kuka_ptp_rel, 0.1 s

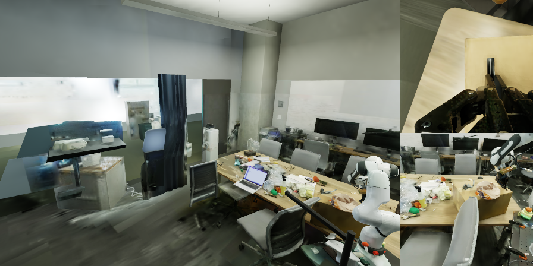R joints -28 24 -15 -111 -11 112 6, 339 -389 131, -46 6 -89, 62 73 -27, 8. Camera -878 1262 1215, 96 -12 -26, -12 -99 0

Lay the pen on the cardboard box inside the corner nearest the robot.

GRIP(24.0)
